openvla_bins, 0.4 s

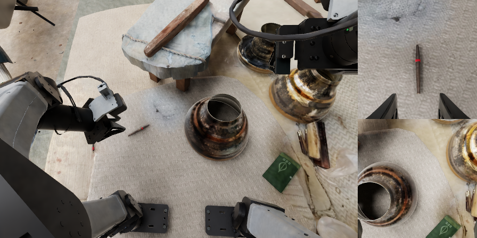R 218 -99 314, 5 -3 100, 100 2 -5, 98. L -175 14 508, 52 11 85, 49 77 -40, 37. Camera 579, -3 -44 -90

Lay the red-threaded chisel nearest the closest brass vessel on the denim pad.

128 128 128 128 128 128 255 133 130 139 128 128 128 93
